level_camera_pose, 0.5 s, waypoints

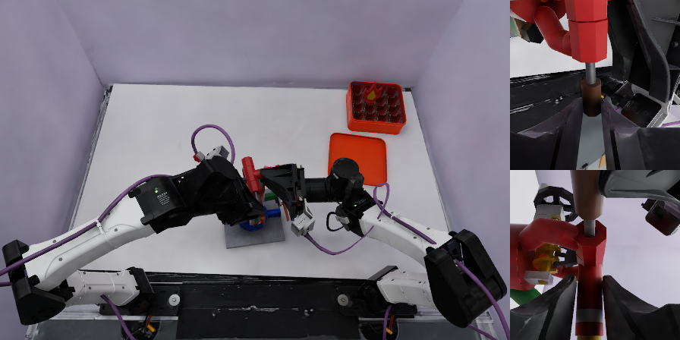R 27 715 402, -100 5 0, -5 -100 1, 24. L 7 706 317, 57 70 42, 70 -69 18, 17. Camera 965, 0 86 51, 100 0 0
R507679351400505500495400501024 L502677329557570542570431518017

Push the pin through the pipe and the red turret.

R507679351400505500495400501000 L501677333559571539571432517000
